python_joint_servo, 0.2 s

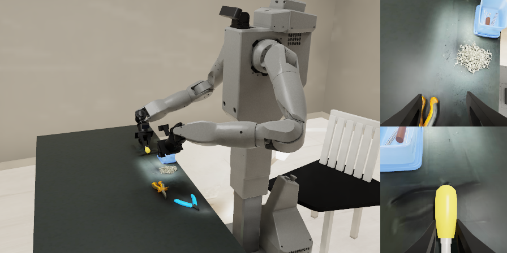R joints -7 -44 20 79 -9 6 72, 506 -283 17, 5 80 -60, 100 -6 0, 22. L joints 30 56 -51 -105 27 29 45, 520 129 155, 15 -69 -71, -98 -20 -1, 48. Camera 959 1704 881, -32 -88 -34, -94 34 0
right.servo_j([-0.120, -0.776, 0.358, 1.386, -0.159, 0.104, 1.264])
right.gripper.move(0.022)
left.servo_j([0.532, 0.978, -0.889, -1.839, 0.475, 0.498, 0.784])
left.gripper.move(0.048)

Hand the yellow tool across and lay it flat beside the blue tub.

right.servo_j([-0.119, -0.775, 0.359, 1.386, -0.150, 0.095, 1.254])
right.gripper.move(0.037)
left.servo_j([0.533, 0.991, -0.890, -1.841, 0.477, 0.495, 0.797])
left.gripper.move(0.049)
